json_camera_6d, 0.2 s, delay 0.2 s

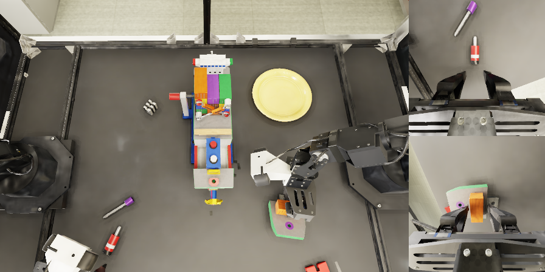R 207 172 610, -6 70 71, 13 -70 71, 42. L -248 290 561, 13 0 99, 92 36 -13, 37. Camera 684, -1 -32 -95
{"right": {"position": [0.207, 0.172, 0.610], "rotation": [-0.989, -0.137, 0.047, 0.130, -0.696, 0.706], "gripper": 0.042}, "left": {"position": [-0.248, 0.290, 0.561], "rotation": [0.356, -0.933, -0.047, 0.925, 0.359, -0.126], "gripper": 0.037}}

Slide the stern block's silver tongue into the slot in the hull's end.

{"right": {"position": [0.209, 0.175, 0.608], "rotation": [-0.991, -0.126, 0.043, 0.119, -0.698, 0.706], "gripper": 0.042}, "left": {"position": [-0.248, 0.290, 0.561], "rotation": [0.356, -0.933, -0.047, 0.925, 0.359, -0.126], "gripper": 0.036}}
